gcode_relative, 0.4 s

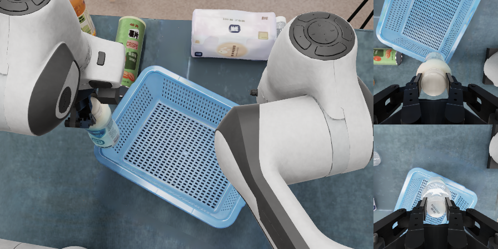R 281 -119 286, 0 0 -100, -100 -1 0, 28. L 300 201 290, -1 -2 -100, -100 -2 1, 37. Camera 28 3 1011, 33 3 -94, 9 -100 0

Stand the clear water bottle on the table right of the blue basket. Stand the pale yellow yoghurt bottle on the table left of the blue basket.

T1 G91 G1 X11.5 Y-57.2 Z-5.2 A0.0 B0.0 C0.0 S0.4
T2 G91 G1 X9.0 Y49.8 Z-6.6 A0.1 B0.0 C0.0 S0.4
